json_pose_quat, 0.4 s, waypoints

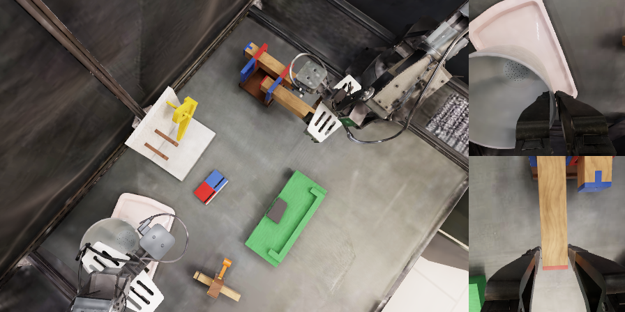R 100 -255 83, 35 1 -94, 2 -100 0, 28. L 184 248 124, 10 -3 -99, -100 1 -10, 5. Camera 97 35 766, 12 -14 -98, -77 -64 0
{"right": {"position": [0.100, -0.255, 0.083], "rotation": [0.003, -0.984, -0.009, -0.176], "gripper": 0.028}, "left": {"position": [0.184, 0.248, 0.124], "rotation": [0.025, -0.701, 0.711, -0.044], "gripper": 0.005}}

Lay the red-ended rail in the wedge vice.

{"right": {"position": [0.067, -0.257, 0.082], "rotation": [-0.001, -0.984, -0.010, -0.177], "gripper": 0.000}, "left": {"position": [0.184, 0.249, 0.105], "rotation": [0.026, -0.701, 0.712, -0.032], "gripper": 0.000}}
